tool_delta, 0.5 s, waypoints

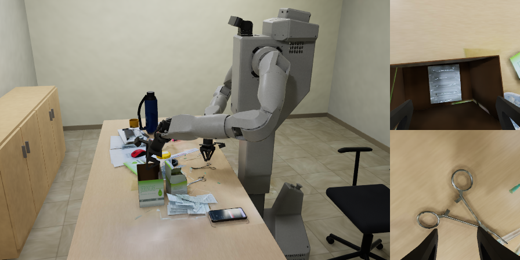R 72 858 1854, -4 97 -25, -44 -24 -87, 42. L -226 714 1508, -47 88 13, -10 -20 97, 88. Camera 904, 0 34 94, 100 0 0

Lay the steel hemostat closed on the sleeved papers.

R499516502515492438501 L498499501500500500502
